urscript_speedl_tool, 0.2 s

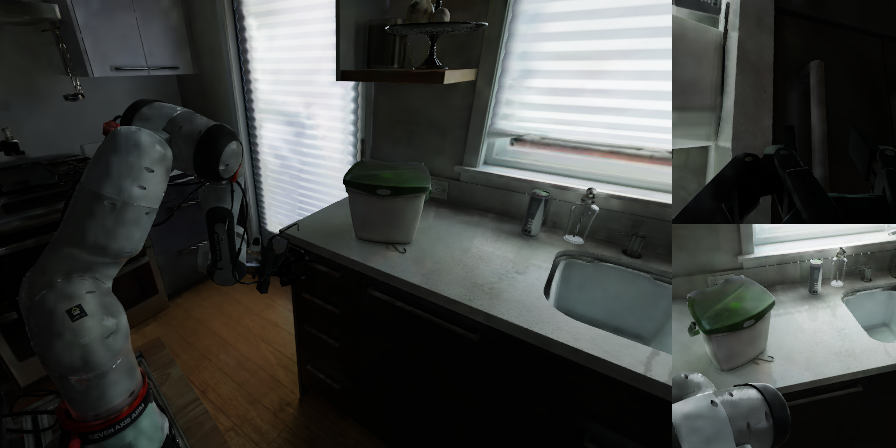R -88 604 914, 93 27 26, -20 95 -25, 44. Camera 548, 0 44 90, 100 1 0

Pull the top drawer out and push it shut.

speedl(in_tool([-0.053, -0.004, 0.076, 0.00, 0.00, 0.00]), a=5)
rq_move(126)
